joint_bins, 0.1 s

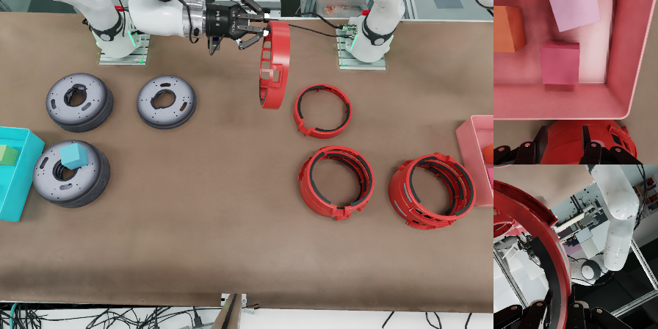R joints 32 -7 23 -131 125 136 76, 288 87 446, 0 100 -9, -84 5 53, 18. L joints 27 38 13 -83 -26 107 -44, 581 857 159, 3 -34 -94, 100 2 2, 42. Camera 881 24 1056, -33 0 -95, -1 100 0

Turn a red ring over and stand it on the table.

128 128 128 128 128 128 128 0 127 120 126 120 122 121 123 121
